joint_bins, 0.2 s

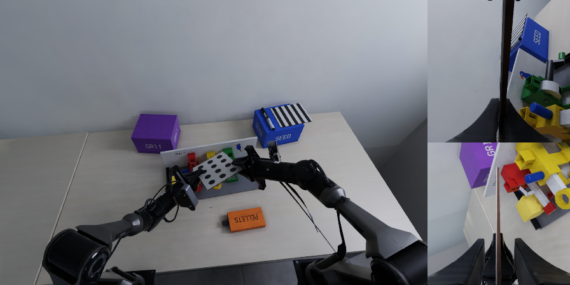R joints 20 76 -49 71 35 13, 301 -65 258, 47 75 -47, -40 -29 -87, 27. L joints -26 89 -23 24 -59 47, 307 67 210, 69 -72 -7, -40 -30 -87, 4. Camera -77 17 874, 62 -1 -79, -6 -100 -3

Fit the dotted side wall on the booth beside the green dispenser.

131 132 127 132 124 125 68 128 128 128 128 128 128 0
